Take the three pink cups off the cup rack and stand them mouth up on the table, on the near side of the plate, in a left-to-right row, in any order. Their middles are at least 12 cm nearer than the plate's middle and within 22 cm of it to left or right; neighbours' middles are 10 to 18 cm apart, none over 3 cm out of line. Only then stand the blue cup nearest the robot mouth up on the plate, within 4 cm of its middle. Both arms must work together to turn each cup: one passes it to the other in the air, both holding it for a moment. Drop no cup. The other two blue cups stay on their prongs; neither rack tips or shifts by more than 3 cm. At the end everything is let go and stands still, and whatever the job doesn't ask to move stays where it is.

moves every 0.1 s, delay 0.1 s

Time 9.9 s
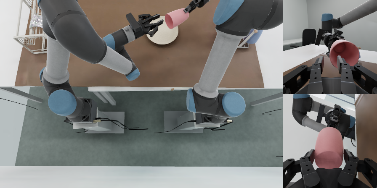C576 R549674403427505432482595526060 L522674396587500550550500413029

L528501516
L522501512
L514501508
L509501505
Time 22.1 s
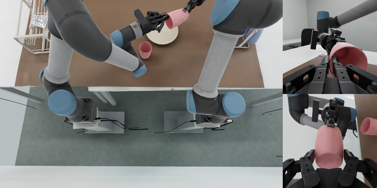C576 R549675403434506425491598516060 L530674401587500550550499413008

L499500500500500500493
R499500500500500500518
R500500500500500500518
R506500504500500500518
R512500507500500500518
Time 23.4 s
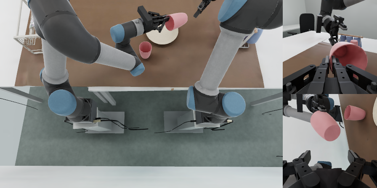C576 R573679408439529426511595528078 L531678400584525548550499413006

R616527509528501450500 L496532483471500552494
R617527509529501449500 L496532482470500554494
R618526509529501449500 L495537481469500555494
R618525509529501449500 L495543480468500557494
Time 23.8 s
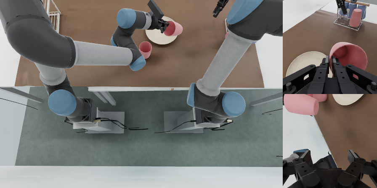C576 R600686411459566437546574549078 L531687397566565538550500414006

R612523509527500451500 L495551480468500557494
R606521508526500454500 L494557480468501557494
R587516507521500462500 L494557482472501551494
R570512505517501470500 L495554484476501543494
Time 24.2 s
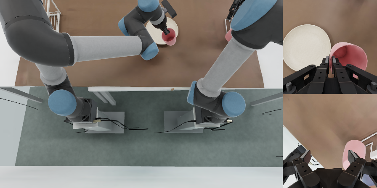C576 R627693413491589456569538562078 L531698393532593519550500414006

R547507503512501479500 L496542488483500531494
R530503502507501487500 L498530492489500520494
R517501501504500493500 L500518495494500511494
R509500501502500496500 L501510497497500505494
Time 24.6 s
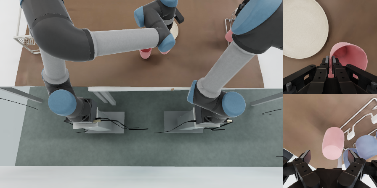C576 R640696414509594466574516565078 L529709390503600502550500413006

R505499500 L502505499
R502499500 L502502499
L503501500
L503500500
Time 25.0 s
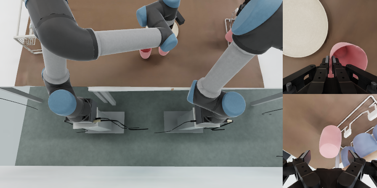C576 R641696414512594467575513565078 L529711390500600501550500413006

L503500500
L502500500
hold
hold
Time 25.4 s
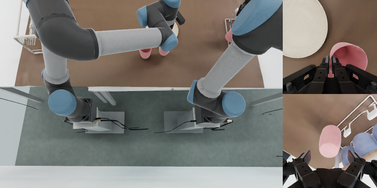C576 R642695414512594468575513565078 L529711390500600500550500413006

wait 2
R500503498503500499500 L500502500
R499505496505500497500 L499504500
R501516492507501496500 L499511500499500498494
R503526489508501495500 L498519500
R505535488506501495500 L497523500499500497494
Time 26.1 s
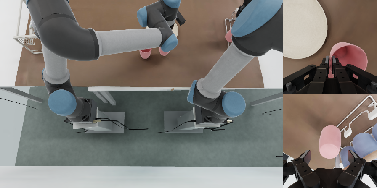C576 R641697413513595471575510565078 L530712390501600500550500413006

R507541487504500497500 L496526500499500496494
R507537489502500498500 L496522500499500497494
R506532491 L496517500
R504523493 L496512500
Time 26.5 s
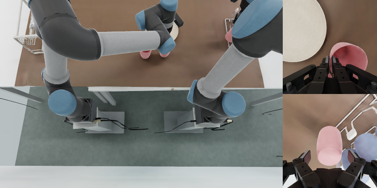C576 R643705410516595475576505565078 L530717390504600500550498413006

R503515496 L497508500
R502510497500500500460 L497505500500500500523
R502506498500500500460 L497504500500500500523
R501505499500500500460 L497503501500500500523
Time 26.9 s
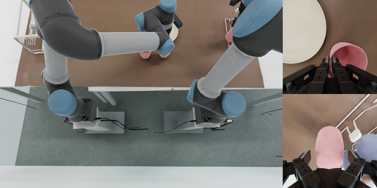C576 R643709409516595475576504565078 L530719390505600500550497413006

R501504499500500500460 L497502501500500500523
R501503500500500500460 L497501501500500500519
R500501499499500500460 L498501500500500500505
R500501499499500500460
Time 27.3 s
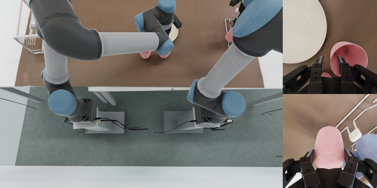C576 R643709409516596475576504565060 L529719390505600500550497413028

R500501499499500500460
hold
L501498500
L501498500
L501498500
L501498500
L501498500
L501498500
R499496500 L501495500
R499492500 L501491500
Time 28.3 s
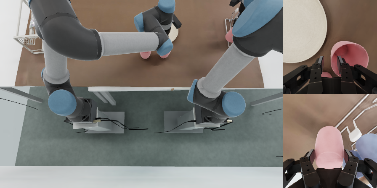C576 R644709409516595475576504565060 L529720390505600500550497413029

R500471500 L501478500
R500451501 L501466500
R500429502 L500457501503500496500
R500414502 L498452501505500491500
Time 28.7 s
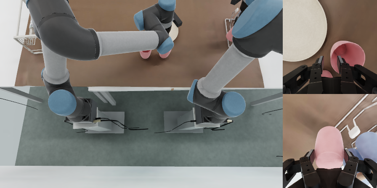C576 R643705409516595474576505565060 L529715390505600500550497413029

R495416501500500501490 L496452503512500480500
R490422501499500503490 L493453504518499470500
R468441499494500512490 L490455505523499460500
R448457498489501520490 L487456506527499454500
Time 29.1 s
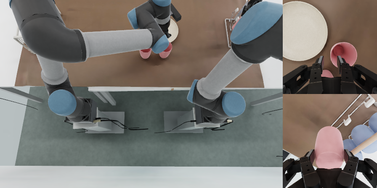C576 R643686409515595473576506565060 L529704391519598508549497413029

R423472496483501531490 L485456507529499450500
R404482495479502538490 L483455507531499448500
R391488494476502543490 L481454506532499447500
R384491493474502546490 L480453506532499446500
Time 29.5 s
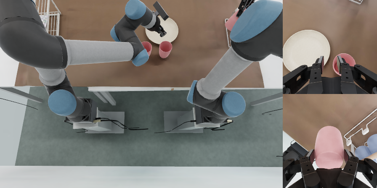C576 R627679408494592462572531562060 L527694392554579529549498413029

R381491493473502547490 L479452505533498445500
R380492493473502548490 L477452505533498444500
R380491494473502548490 L478456504531498448500
R380491495473502548490 L478460503528499452500
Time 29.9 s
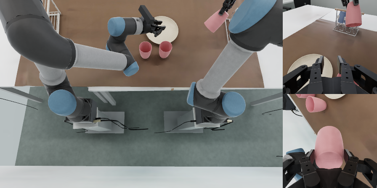C576 R599678406460572443553569550060 L525683394578545544549499413029

R382491495473503547490 L480469501523499461500
R384492496473503546490 L482478499517499471500
R397493497476503541490 L487489499511499482500
R408494497478502537490 L492496499506500490500
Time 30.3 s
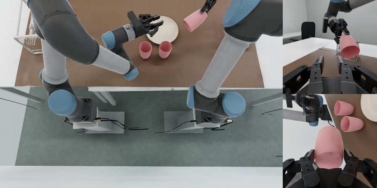C576 R571676404437537431521593530060 L521675395586507550550500413029

R431495499484502528490 L496500500503500495500
R450496499488501520490 L498501501
R469497500493501512490 L499502501
R482498500496500506490 L499502501
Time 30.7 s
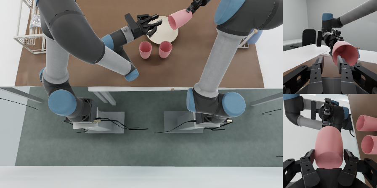C576 R553675403430509429496599515060 L519673395587500550550500413029

R490498501498500503490 L499502500
R495499501
R497499501
R498499501
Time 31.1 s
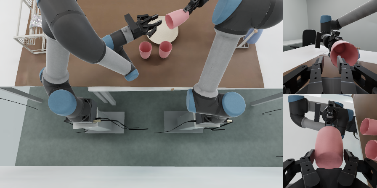C576 R550675403430504429493599513060 L519674395587499550550500413029

R498499500
hold
hold
hold
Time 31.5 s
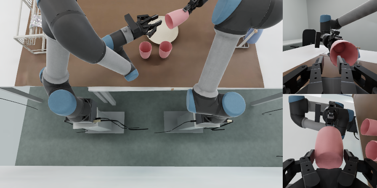C576 R550675403430504429492599513060 L519674395587500550550500413029

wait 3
L503499501
L506500503
L517500508
L526501513
L532501517
L535502519
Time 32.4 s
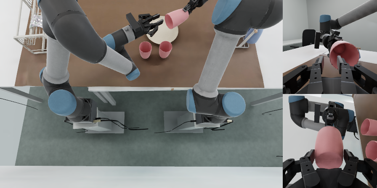C576 R549675403430504429492599513060 L522674396587500550550500413029

L529502516
L523502513
L515502508
L510502505
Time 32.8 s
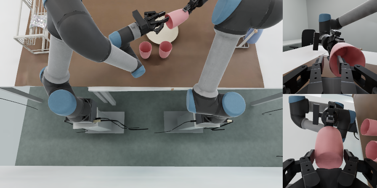C576 R549675403430504429492599513060 L529674400587500550550500413029

L506502503500500501471
L504502502500500501471
L503502501500500501471
L502502501
